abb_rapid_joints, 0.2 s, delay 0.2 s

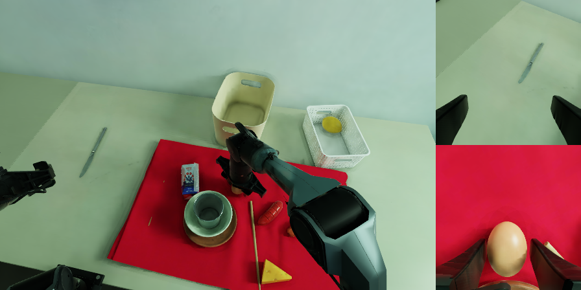R joints 38 127 -94 -3 62 71, 352 -47 31, 4 -3 -100, -53 -85 1, 50. L joints 34 42 -31 0 37 0, 188 424 218, 62 41 -67, 56 -83 1, 99. Camera 5 -45 694, 59 11 -80, 18 -98 0
T_ROB_R: MoveAbsJ [37.8,127.3,-93.6,-3.0,61.6,71.1], vmax, fine, tool0;
T_ROB_R: g_MoveTo 50.0;
T_ROB_L: MoveAbsJ [34.0,42.3,-30.8,-0.5,37.1,0.1], vmax, fine, tool0;
T_ROB_L: g_MoveTo 98.7;

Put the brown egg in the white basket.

T_ROB_R: MoveAbsJ [37.7,127.3,-93.8,-3.0,61.5,70.6], vmax, fine, tool0;
T_ROB_R: g_MoveTo 36.3;
T_ROB_L: g_MoveTo 99.6;
